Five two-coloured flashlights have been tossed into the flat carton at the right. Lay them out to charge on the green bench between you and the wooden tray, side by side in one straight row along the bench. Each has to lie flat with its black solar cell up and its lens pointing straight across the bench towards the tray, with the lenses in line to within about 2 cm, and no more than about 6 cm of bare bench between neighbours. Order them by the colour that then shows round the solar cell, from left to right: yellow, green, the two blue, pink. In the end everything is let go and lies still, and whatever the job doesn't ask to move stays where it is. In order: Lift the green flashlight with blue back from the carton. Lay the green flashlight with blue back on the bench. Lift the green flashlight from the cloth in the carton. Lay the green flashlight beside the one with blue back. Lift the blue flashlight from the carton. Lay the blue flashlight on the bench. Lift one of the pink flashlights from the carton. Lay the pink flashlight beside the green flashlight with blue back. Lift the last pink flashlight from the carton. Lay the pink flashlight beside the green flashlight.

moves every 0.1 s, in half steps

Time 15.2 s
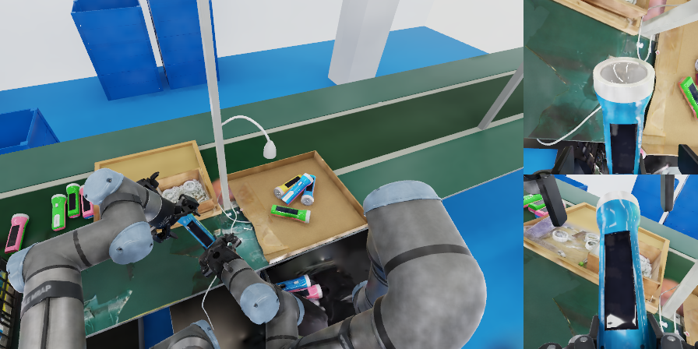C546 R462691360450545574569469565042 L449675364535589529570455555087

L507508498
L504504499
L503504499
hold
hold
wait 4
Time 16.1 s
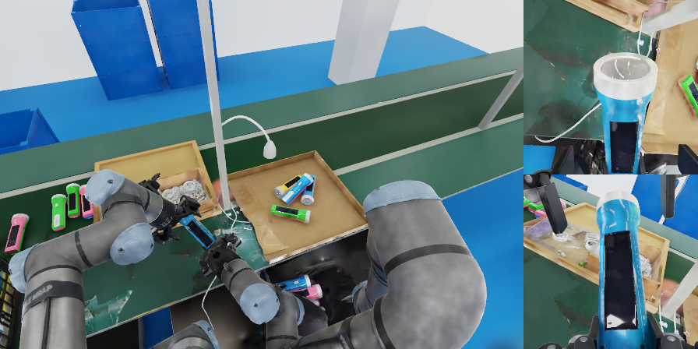C546 R462691360450545574569469565042 L450676364536589529569454556087

L504508508497500501478
L506518513496500501478
L506518513496500501478
L508526513
L511532512497500501486
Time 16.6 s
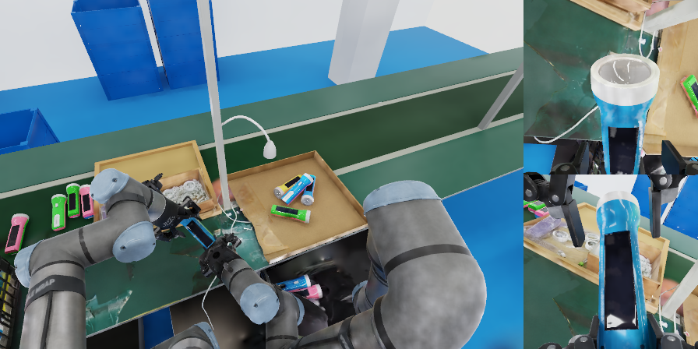C546 R462691360450545574569469565042 L451678365536589527569455556065

L513538513
L515540513
L515540513
L513532511500500500460
L510526509500500500460
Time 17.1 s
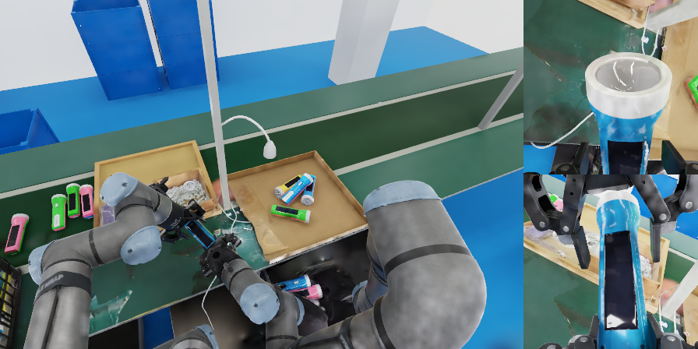C546 R462691360450545574569469565042 L453684367535590526570456557065

L506518506500500500460
L503510503
L501506503500500500460
L502502501500500500460
L502502501500500500460
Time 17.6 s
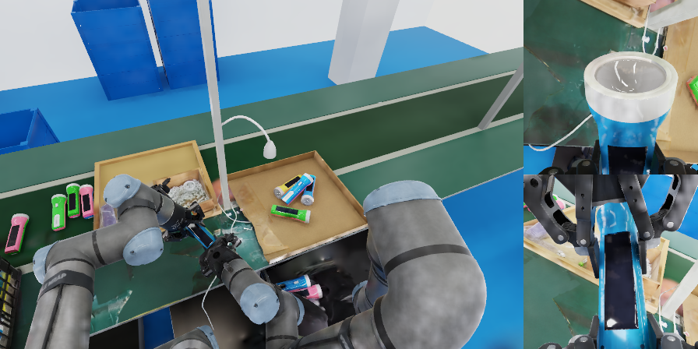C546 R462691360450545574569469565042 L453685367535590526570456557041

L502502501500500500460
hold
hold
R500496500500500500524 L500498500
R500494500500500500524 L500494500
R500494500500500500524 L500494500
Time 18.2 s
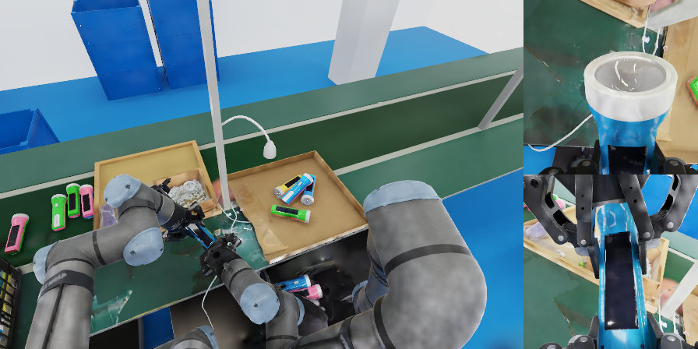C546 R462690360450545574569469565045 L453685367535590526570456557041

R500494500500500500524 L500494500
R500496500500500500518 L499494502
L499494502
R501486498 L495488509
R501476498 L491482516
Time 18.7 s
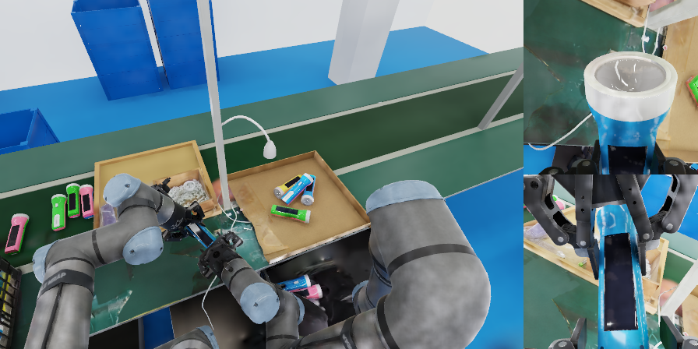C546 R462689360450545574569469565066 L453684368535590526570456557041

R501464496 L486478523
R501460496 L483476526
R501456496 L480476529
R502454494 L480474529
R502452494 L478474529
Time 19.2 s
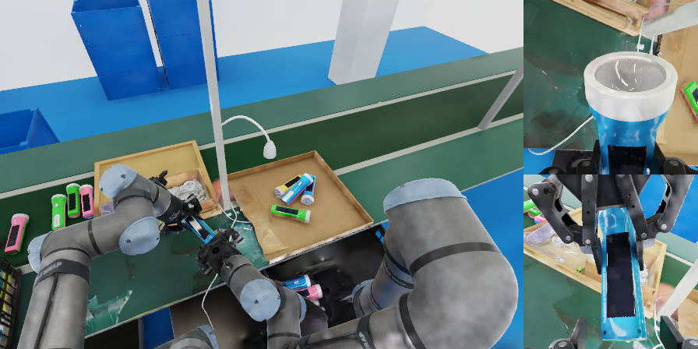C546 R463683360450545574569469565066 L451681371535590526570456557041

R504452495 L478474529
R503464497 L484482522
R501476498 L489488515
R501486498 L493494508
R500494500 L496498505
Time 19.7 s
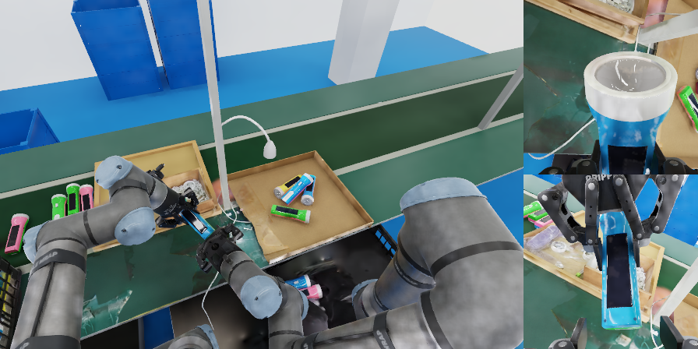C546 R463678359450545574569469565066 L449678374535590526570456557041

hold
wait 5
L487516500497502503490
L451558501484506510490
L404616496467514519490
L354676482448526525490
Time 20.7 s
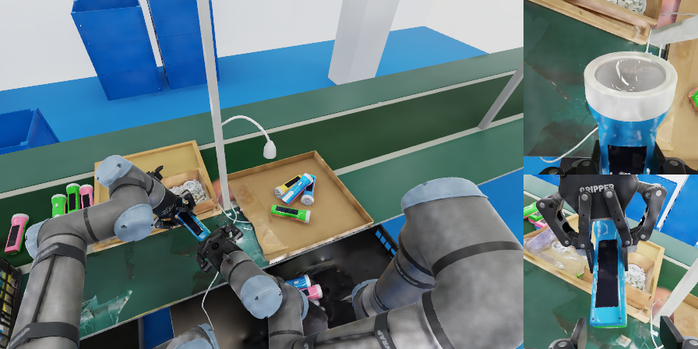C546 R463678359450545574569469565066 L444684375533592520572462557041

L317722462432538528490
L349684461442534523490
L341694440437540519490
L346690425434544514490
L355680415436546511490
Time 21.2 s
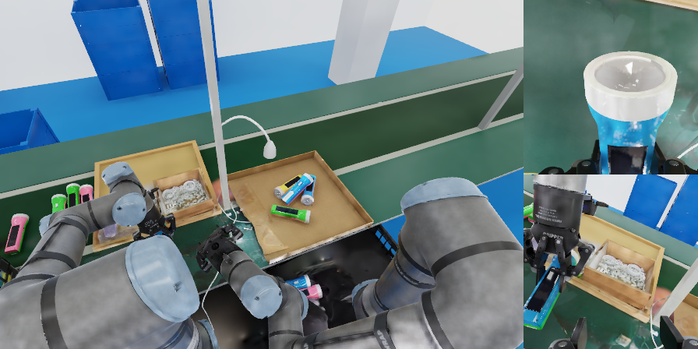C546 R463678359450545574569469565066 L419714368521596484586489550041

L380648423446540505490
L418602442461528502490
L451560463477518501490
L475530479487510500490
L489514490494504500490
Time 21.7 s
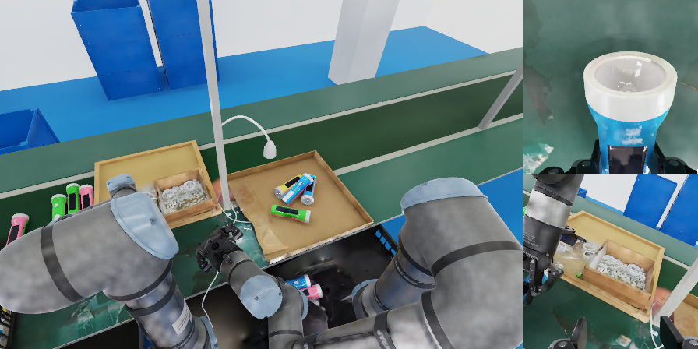C546 R463678359450545574569469565066 L407729360516592463592499539041

L496506494
L497502497
hold
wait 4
L502512501502500501490
L502522501503502503490
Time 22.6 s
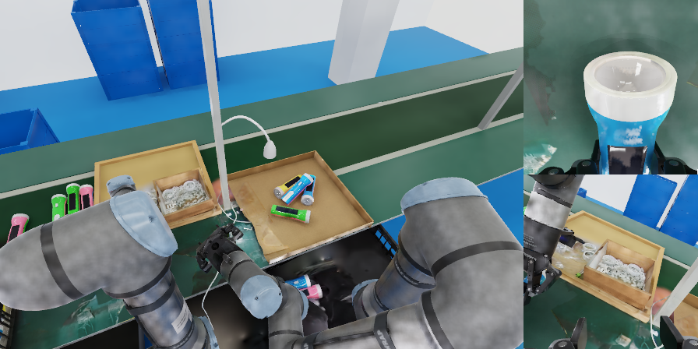C546 R463678359450545574569469565066 L406729360516591462592500538041

L500530500
L503532499
L503530499
L503524499502500501519
L503518499502500501519
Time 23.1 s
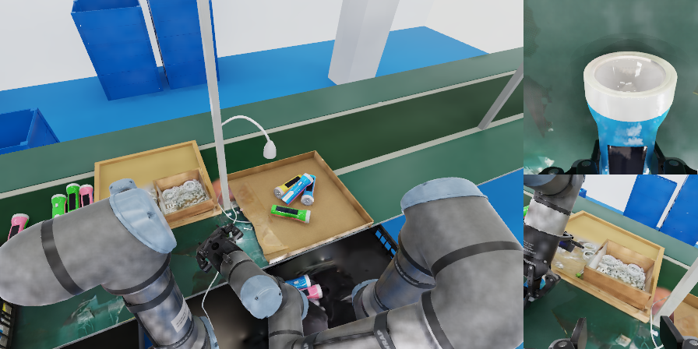C546 R463678359450545574569469565066 L406733360514592464593501538041

L503512499502500501519
L503508499500500500519
L503506499500500500519
L503504497500500500505
L503504497
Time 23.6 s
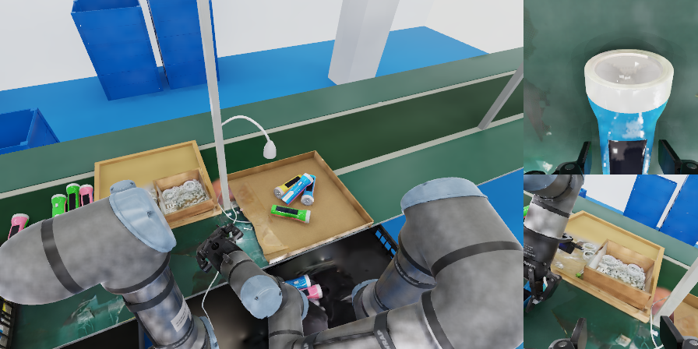C546 R463678359450545574569469565066 L406734360514592464593501538060

hold
L501488498
L500476500
L500464500
L499454504
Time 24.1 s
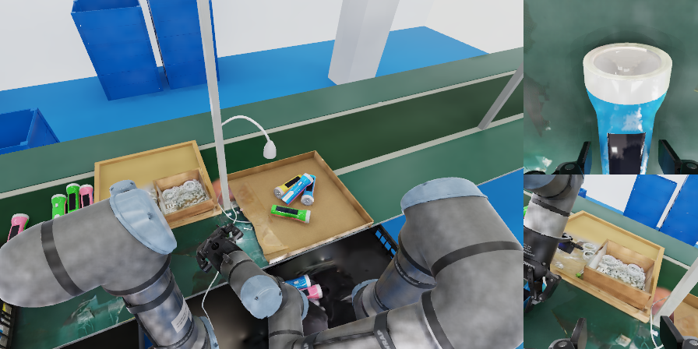C546 R463678359450545574569469565066 L407733359514592464593501538060

L499448504
L499446504
L497450503
L497460503
L497472503
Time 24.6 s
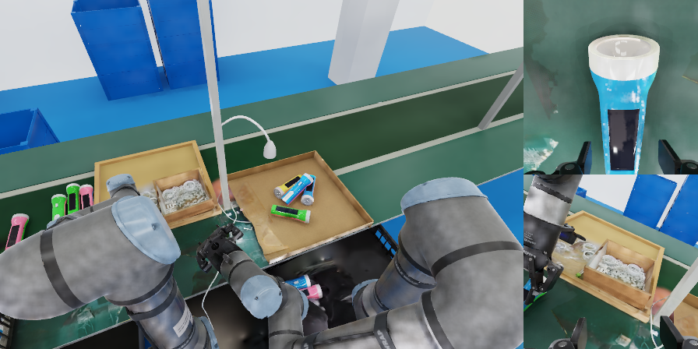C546 R463678359450545574569469565066 L407727359514592464593501538060

L497482503
L497488503
L497492503
L497494503
L497496501
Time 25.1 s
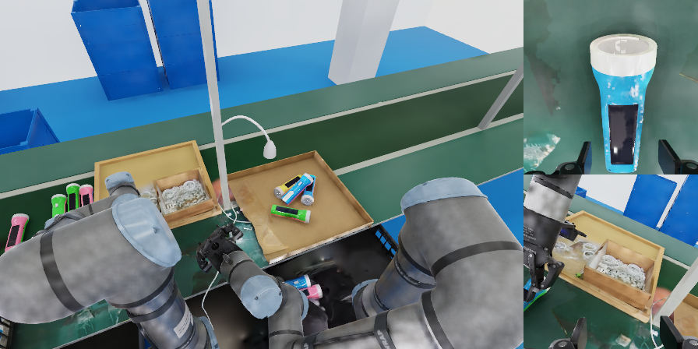C546 R463678359450545574569469565066 L407725360514592464593501538060

hold
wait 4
R499502502497500501500
R502506507495504503500
R505514518489508507500
R511522531482514509500
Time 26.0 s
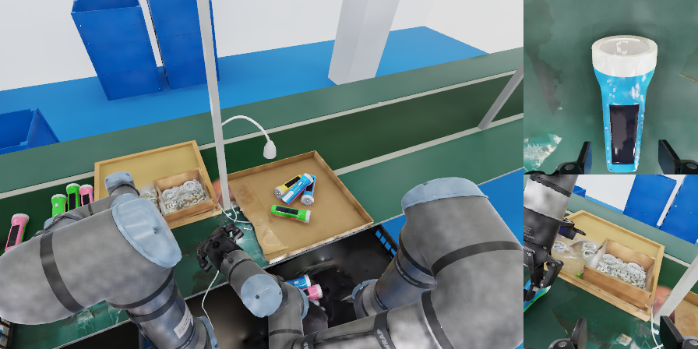C546 R463679360450545574570471565066 L406724360514592464593501538060

R515532545475520513500
R523544560467526519500
R529554573459534522500
R538562584452540526500
R548570593444548530500
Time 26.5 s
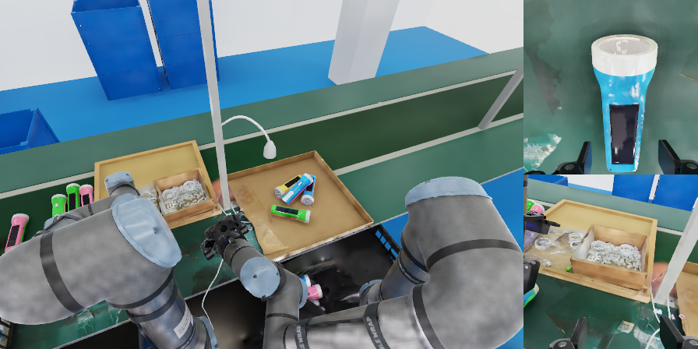C546 R467685369456554572581490558066 L406725360514592464593501538060

R560576601439556533500
R570582607435564538500
R582586611432570541500
R594588611429578544500
R605590610426584545500
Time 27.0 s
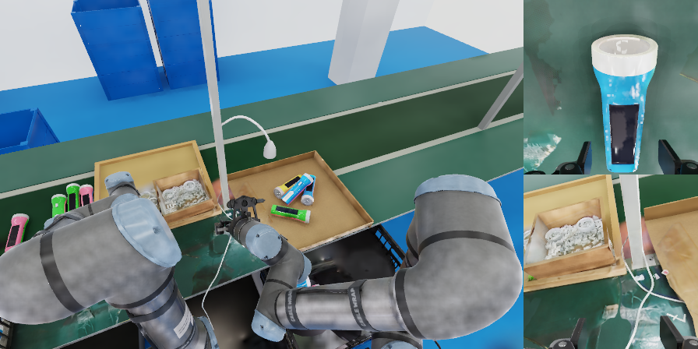C546 R477698385466570563594522526066 L406725360514592464593501538060

R617590607424592547500
R624586603423598549500
R632582598423602551500
R639578591423606551500
R641572584425608549500
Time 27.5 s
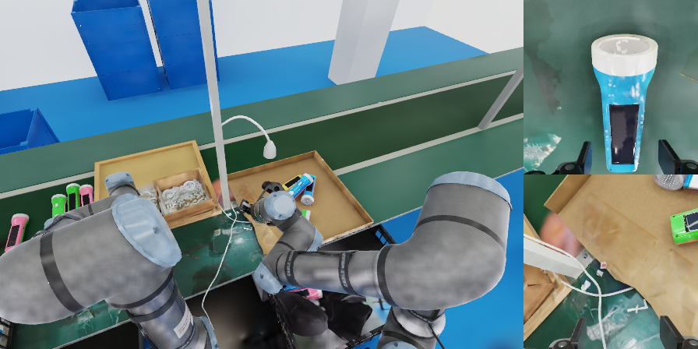C546 R496710401474585547583544465066 L407725360514592464593501538060

R644566574425610549500
R644558568428610546500
R641550558431610545500
R637542551433606544500
R631534545436602540500
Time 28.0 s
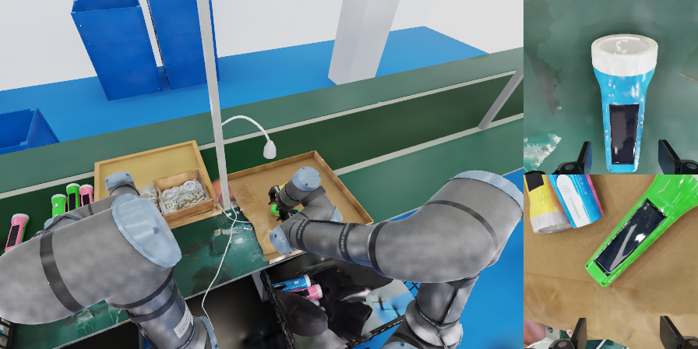C546 R517719411474592528537536414066 L407725360514592464593501538060

R622528538441596538500
R613520533445590535500
R603516527450582532500
R591512523457572528500
R576508518463560524500
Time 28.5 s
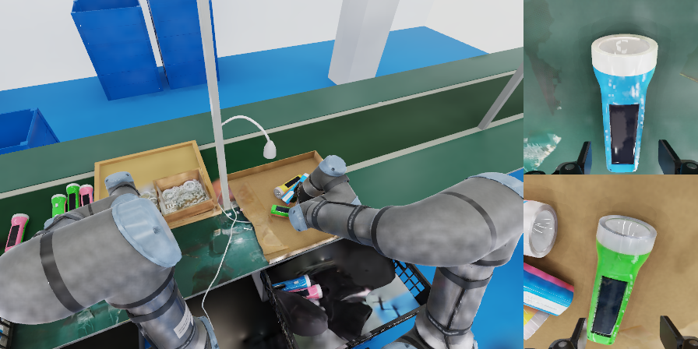C546 R532722415467593516492514401066 L407725360514592464593501538060

R560506515471548518500
R543504510479534512500
R527502507487522508500
R516502503492512504500
R510502503495506503500
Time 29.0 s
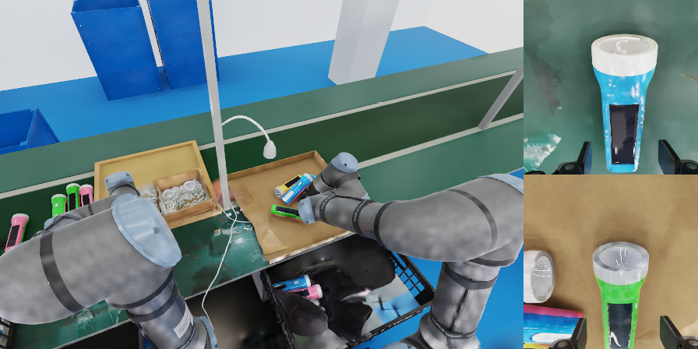C546 R540722417463592512471501404066 L407725360514592464593501538060

R506502502
hold
hold
hold
hold
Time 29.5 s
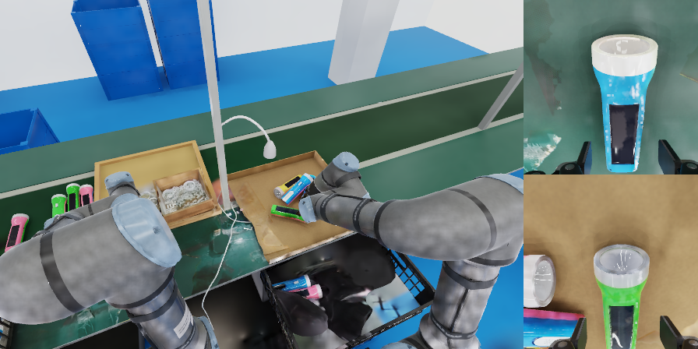C546 R541722417462592511470499404066 L406725360514592464593501538060

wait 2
R494510500503498503500
R491522501504496508500
R491522501504496508500
R489530501503496505500
R487534502
R484538503
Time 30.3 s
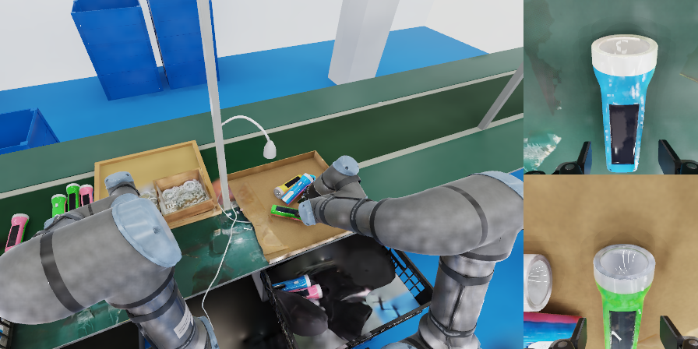C546 R539726418460591512472500404066 L406725360514592464593501538060

R480542504
R478544503
R482538503
R485532501
R487528502
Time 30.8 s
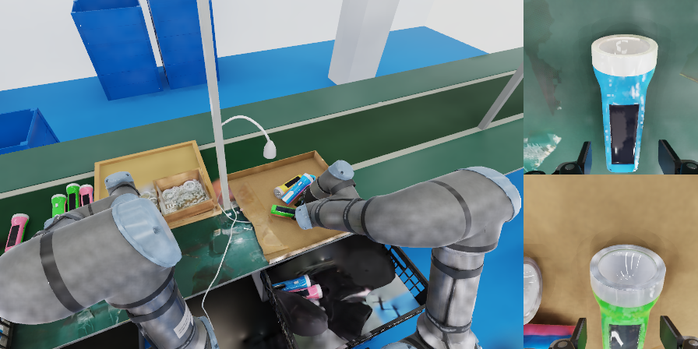C546 R536732418460591512472500404066 L406725360514592464593501538060

R489522501
R491520501
R494514500500500500460
R496510501500500500460
R498506499500500500460
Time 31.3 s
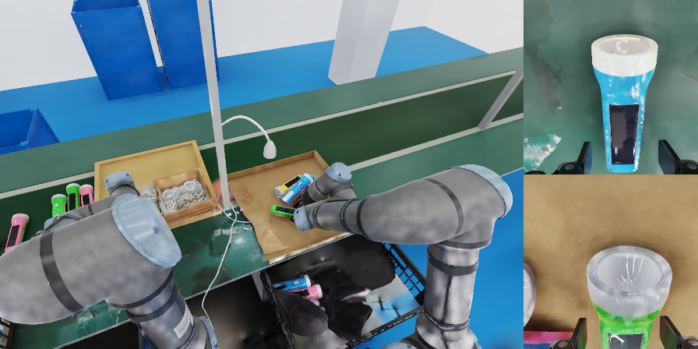C546 R535734419460591512472500404059 L406725360514592464593501538060

R498504499
R498502499500500500460
R498502499500500500460
R498502499500500500460
R499502497500500500460
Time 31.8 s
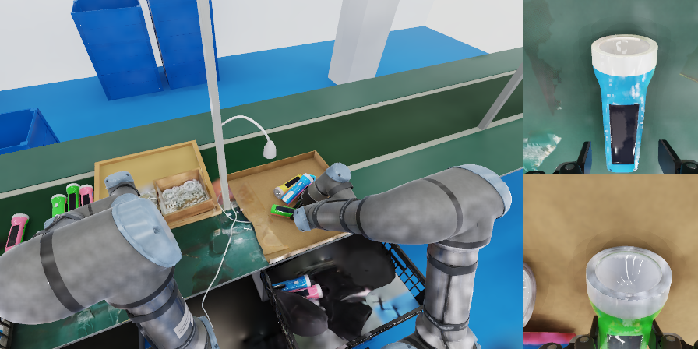C546 R535734419459591512472500404042 L406725360514592464593501538060

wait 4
R501488498
R501476498
R501464498
R500454500
R499448502
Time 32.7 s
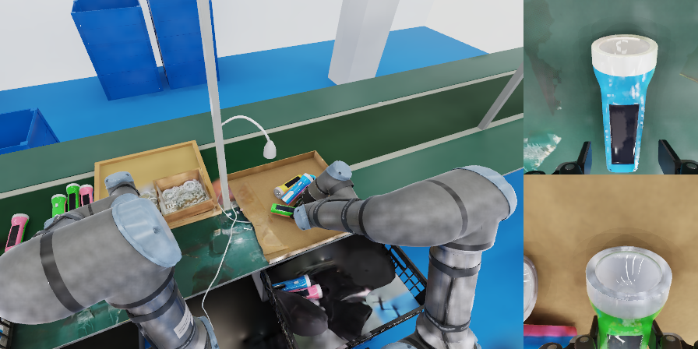C546 R535732418460591512472500404042 L406725360514592464593501538060

R499446502
R499454502
R499466502
R500476500
R500486500
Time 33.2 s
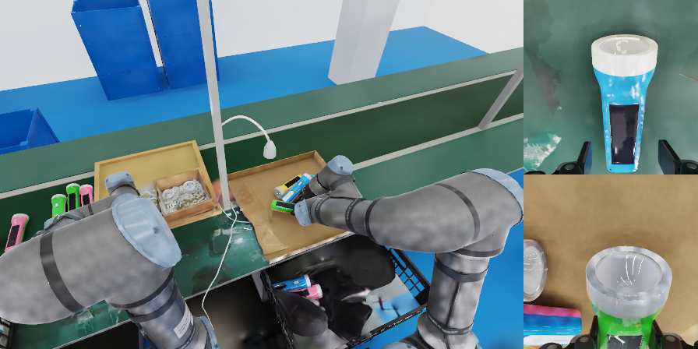C546 R535726418460591512472500404042 L406725360514592464593501538060

R500490500
R499492502
R499494502
R499494502
hold
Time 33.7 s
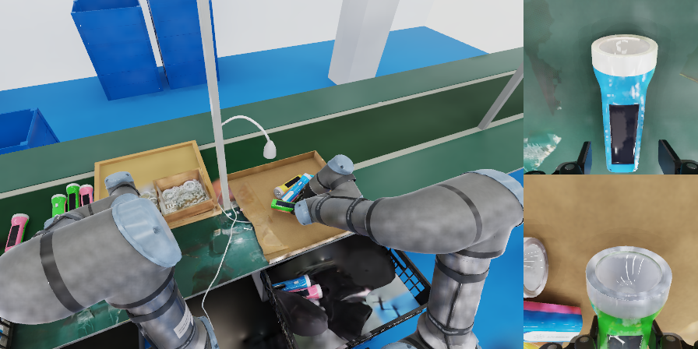C546 R535725418460591512472500404042 L406725360514592464593501538060

hold
hold
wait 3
R485500495499498497490
R442494485502488488490
R382482468506476477490
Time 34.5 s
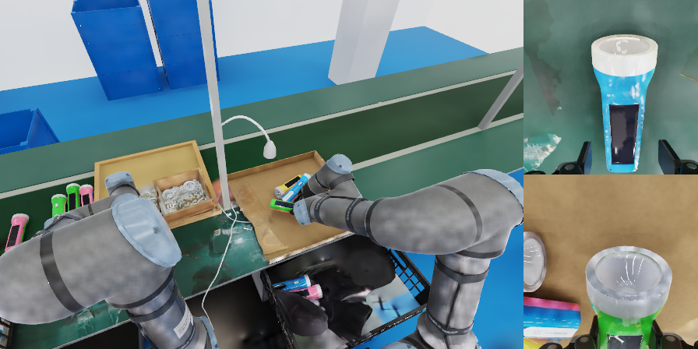C546 R534725418460591511473500404042 L406725360514592464593501538060

R318464445512462464490
R262444417519450454490
R301450425517458461490
R282436402524452459490
R278424382530448459490
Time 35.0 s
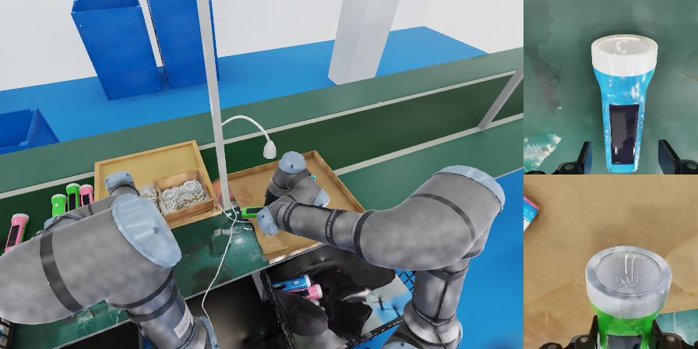C546 R503718408477597512497511401042 L406725360514592464593501538060

R324436401525458468490
R322428388529456469490
R340428389528460473490
R367436404524466478490
R407452430518476485490
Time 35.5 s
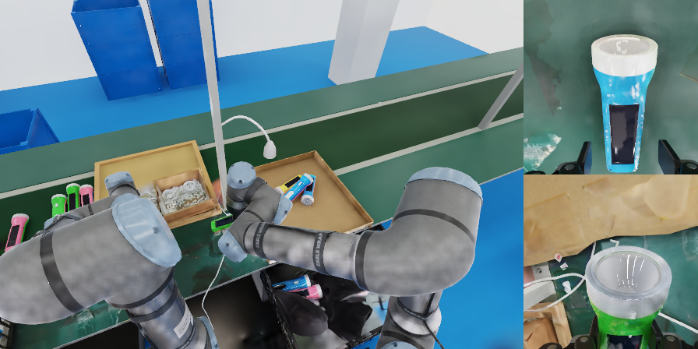C546 R477708392489597522521524405042 L406725360514592464593501538060

R443470456511486491490
R470484476506492496490
R485492489
R494496494
R497498497
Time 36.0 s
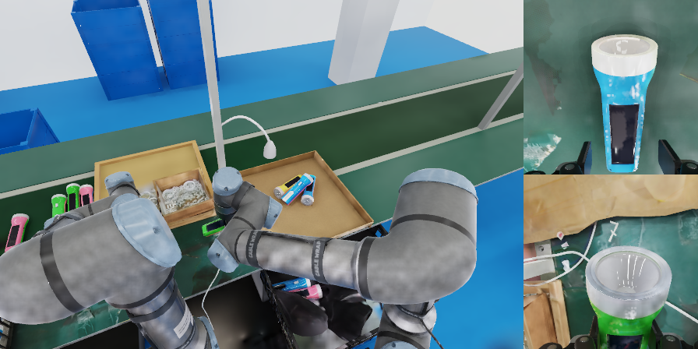C546 R472705387490596525527526407042 L406725360514592464593501538060

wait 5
L501500503
L506500506502494501500
L515498511505486504500
L525494519509478505500
L536492526512468508500
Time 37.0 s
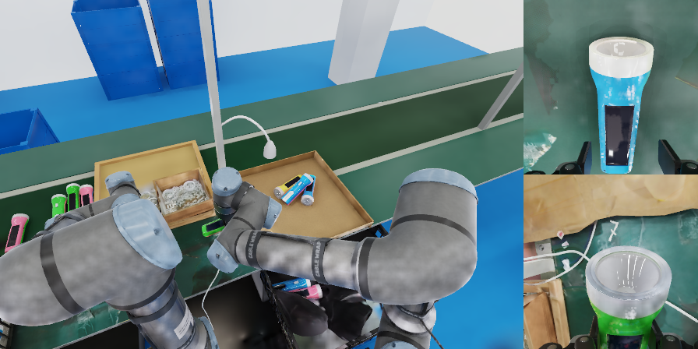C546 R472705387491596525527526407042 L407724361514593466591501541060

L546488534514458509500
L557484539518450510500
L565480544520442511500
L574476549520434509500
L582472552523428506500
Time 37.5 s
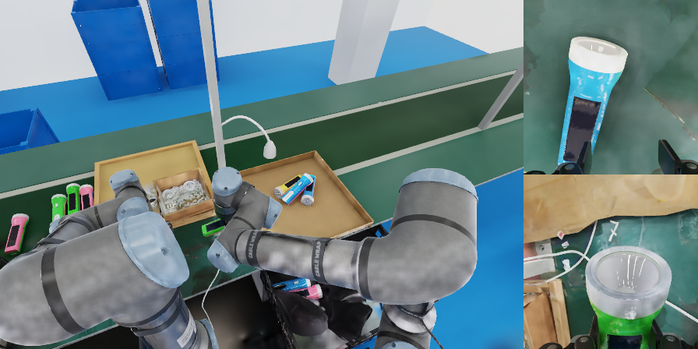C546 R472705387490596525527526407042 L415722366516596477579501562060

L588466554523424501500
L594462554523422499500
L598456553523420495500
L602452550522420490500
L603448546521422486500
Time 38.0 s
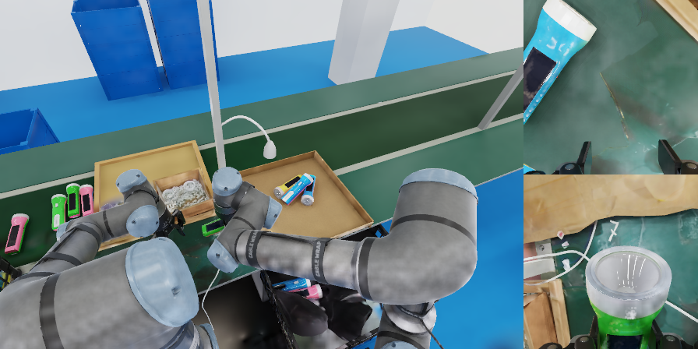C546 R472705387490596525527526407042 L430716375522598499544491589060

L604444542521424481500
L603442538518426476500
L601442533517430474500
L596442527513436473500
L592444521511442472500
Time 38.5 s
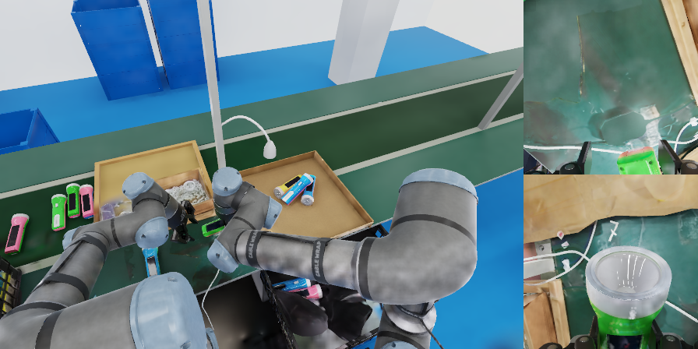C546 R472705387490596525527526407042 L446707381530594518507479598060

L583448516509448473500
L574452511506454475500
L563460508506462477500
L551466504504470480500
L537476504502480486500
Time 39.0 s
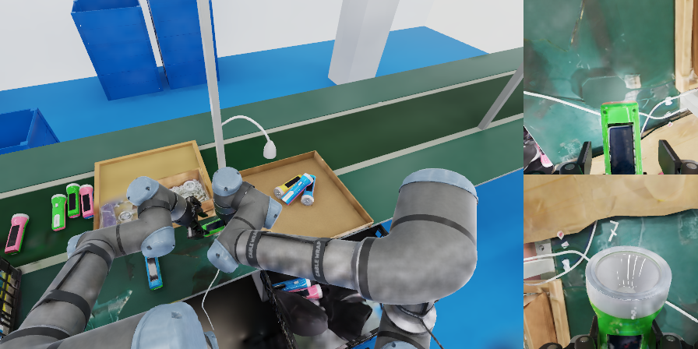C546 R472705387490596525527526407042 L456701383535589528483477596060

L525484502501488490500
L515492501502492494500
L508496501
hold
hold
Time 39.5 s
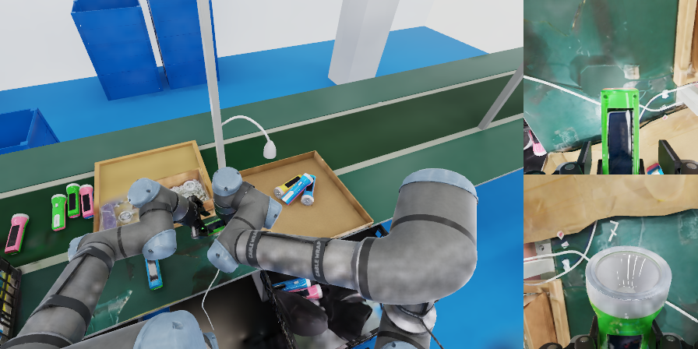C546 R472705387490596525527526407042 L459699383537587531477476594060

hold
hold
hold
hold
L501512503499500502506
L504524506501498504506
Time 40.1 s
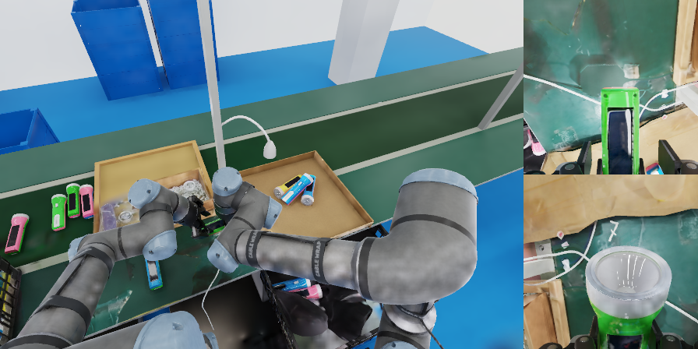C546 R472705387490596525527526407042 L459699383537587532476476594060

L504524506499498504506
L508530509499498504506
L510534509
L513538513
L515542513
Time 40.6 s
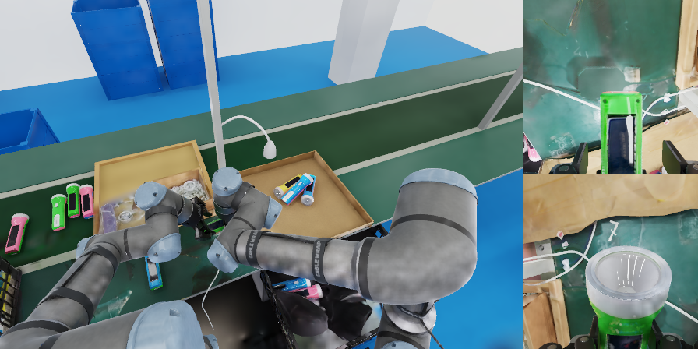C546 R472705387490596525527526407041 L460704384535588532476476594066

L517544514
L513536513
L510530509500500500460
L508524507500500500460
L505516504500500500460
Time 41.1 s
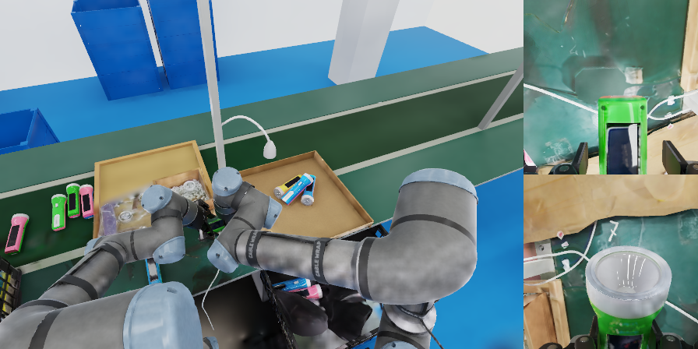C546 R472705387491596525527526407041 L462708386535588532476476594062

L503512503
L501506503500500500460
L499504502500500500460
L499502502500500500460
L499502502500500500460
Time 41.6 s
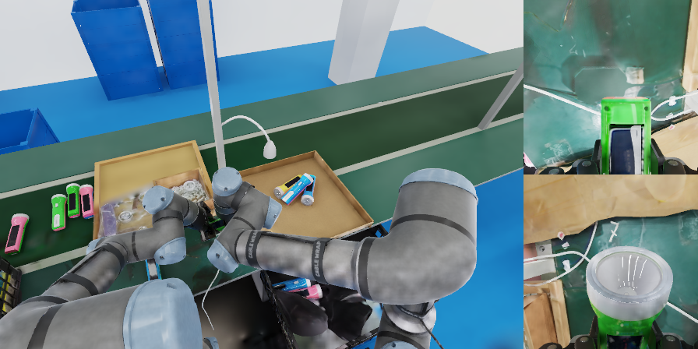C546 R472705388491596525527527407042 L462709386535588532476476594041

R500496500500500500525 L499498502500500500460
R500494500500500500525 L499496502
R500494500500500500525 L499496502
R500494500500500500525 L499496502
R498494499500500500518 L497496501
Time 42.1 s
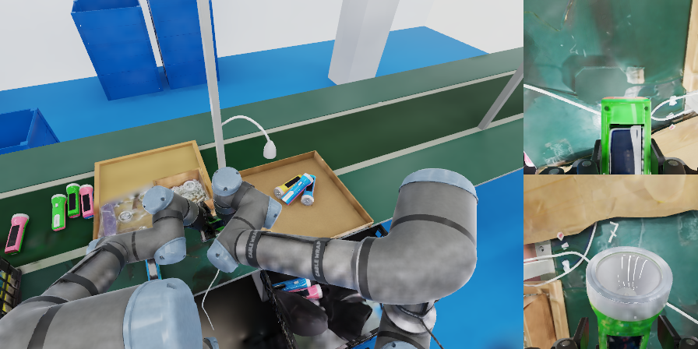C546 R472705387491596525527526407065 L463709386536588532476476594041

R498494499 L497496501
R498484499 L497490501
R500472500 L497484503
R500462500 L497480503
R500456500 L498476506
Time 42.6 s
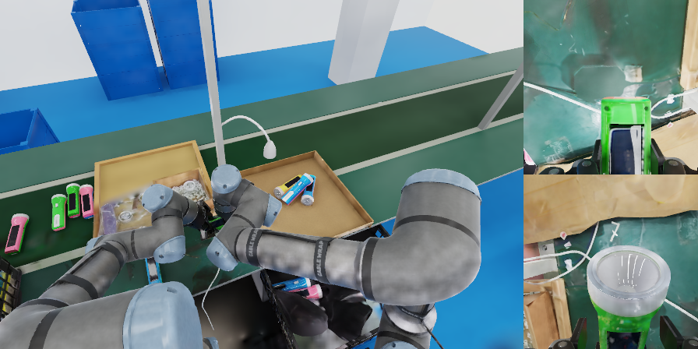C546 R472702387491596525527526407066 L462708386535588532476476594041

R501454498 L498474506
R501460498 L499478504
R501460498 L499476504
R501458498 L499476504
R501456498 L497476503
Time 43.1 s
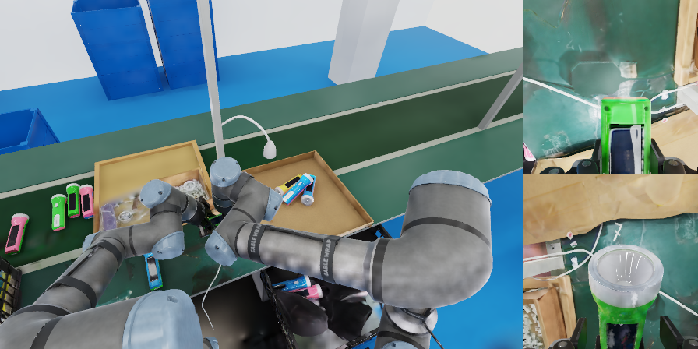C546 R472695387491596525527526407066 L462704387535588532476476594041

R501452498 L497474503
R500452500 L496474505
R500458500 L497478503
R500458500 L496478505
R500458500 L499476504
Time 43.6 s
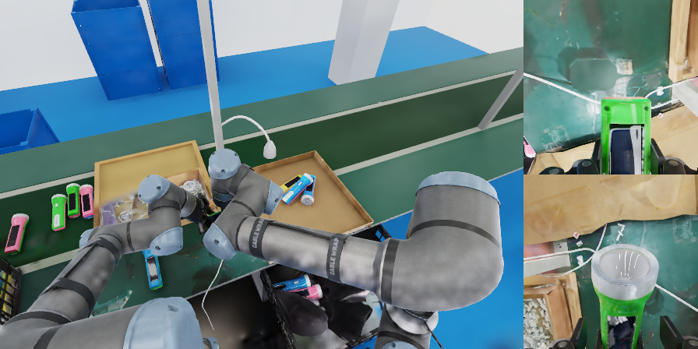C546 R472688387491596525527526407066 L462700388535588532476476594041

R503456499 L498476506
R503454499 L498474506
R503452499 L498474506
R500460500 L499476504
R500470500 L499484502
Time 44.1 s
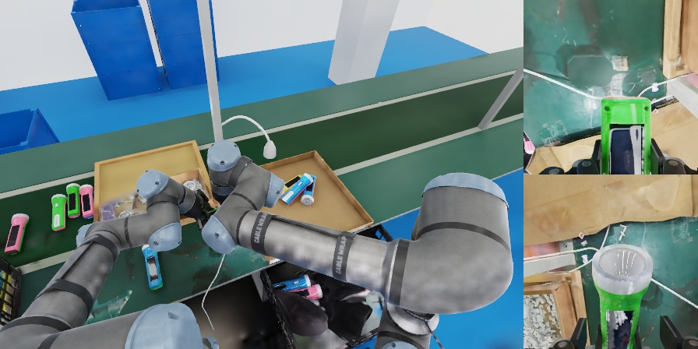C546 R472682387491596525527526407066 L462697388535588532476476594041

R500482500 L499490502
R500490500 L500496500
L500498500
hold
hold
